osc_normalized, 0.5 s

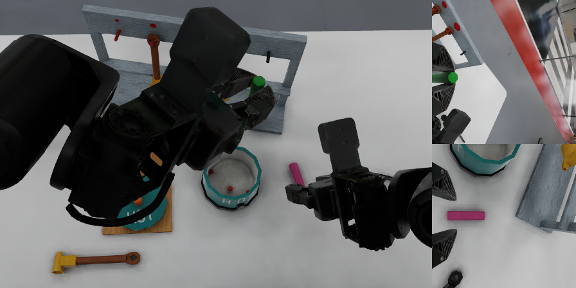R 428 -201 53, 46 12 -88, 24 -97 0, 44. L 440 -69 382, 62 -56 -55, -69 -73 -4, 15. Camera 147 2 865, 41 -4 -91, -2 -100 3

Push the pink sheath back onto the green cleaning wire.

[0.085, 0.013, -0.179, -0.001, -0.004, 0.000, 0.09, -0.006, 0.184, -0.296, -0.137, 0.293, 0.137, 1.00]
